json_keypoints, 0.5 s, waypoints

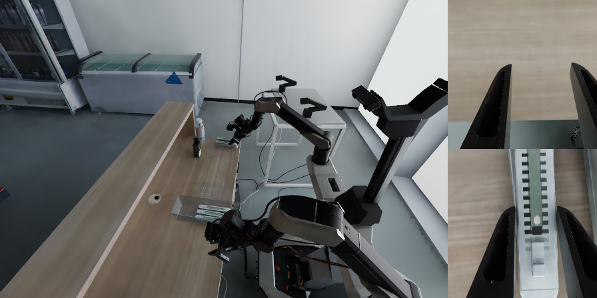R 492 -565 37, 64 -9 -76, -13 -99 0, 22. L 500 204 136, 71 -4 -70, -6 -100 0, 33. Camera 422 538 864, 8 -78 -62, -99 -11 0
{"right": {"points": [414.8, -555.2, 128.6, 494.9, -544.5, 37.4, 489.4, -586.3, 37.4]}, "left": {"points": [414.6, 209.8, 219.8, 498.3, 177.9, 135.6, 501.5, 230.9, 135.5]}}

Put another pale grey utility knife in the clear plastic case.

{"right": {"points": [414.7, -507.5, 174.2, 493.1, -507.0, 82.8, 490.5, -526.9, 82.6]}, "left": {"points": [414.6, 209.7, 219.8, 498.2, 177.4, 135.5, 501.5, 231.0, 135.5]}}
